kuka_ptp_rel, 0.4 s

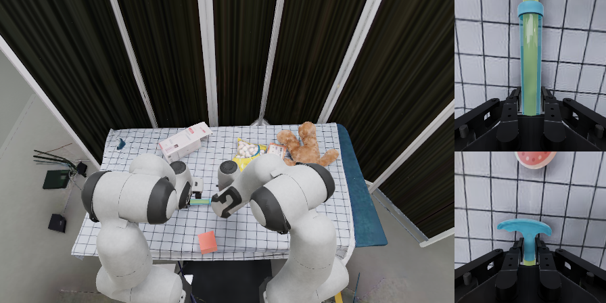R joints 22 19 7 -143 -7 162 80, 399 -14 22, -1 0 -100, -100 -1 1, 17. L joints -12 13 2 -154 -3 168 37, 397 182 24, 0 0 -100, -100 -1 0, 27. Camera -103 -13 1211, 56 0 -83, 0 -100 0

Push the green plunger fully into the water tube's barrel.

R: PTP_REL {A1 -0.15, A2 -0.05, A3 0.12, A4 0.13, A5 -0.13, A6 -0.17, A7 0.05}
R: GRIP(0.0)
L: PTP_REL {A1 0.06, A2 0.01, A3 -0.06, A4 0.00, A5 -0.03, A6 0.01, A7 0.00}
L: GRIP(0.3)
